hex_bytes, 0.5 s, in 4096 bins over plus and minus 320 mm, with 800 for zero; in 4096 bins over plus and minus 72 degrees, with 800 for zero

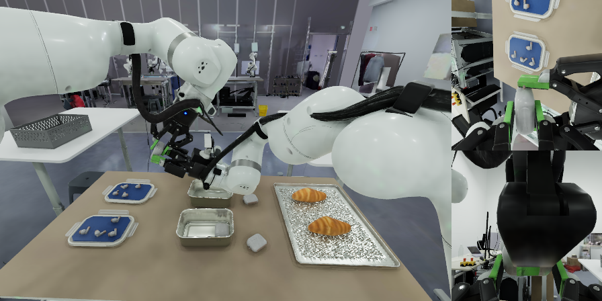R -212 277 544, -89 -43 -12, -13 0 99, 63. L -202 260 544, -61 79 -9, 78 62 10, 25. Camera 575, 0 44 90, 100 -1 0

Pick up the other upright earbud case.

801800800800800800C358007FB7C17AD803803916
